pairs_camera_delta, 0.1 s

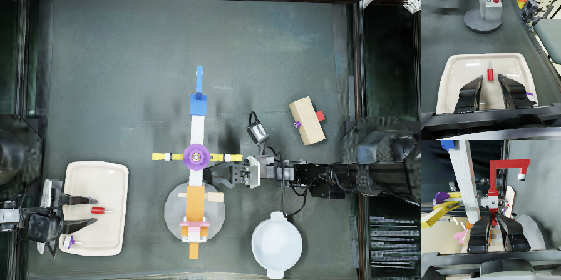R -19 71 573, -100 -3 -6, -6 7 100, 9. L -284 171 659, 74 12 66, -9 99 -8, 35. Camera 699, 5 -7 -100

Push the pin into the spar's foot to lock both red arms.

R: position x=+0 y=+0 z=+0 rotation rx=-0.1 ry=+0.1 rz=+0.0 grip=-9 | L: position x=+1 y=-1 z=+4 rotation rx=+1.0 ry=-0.3 rz=+0.1 grip=+1
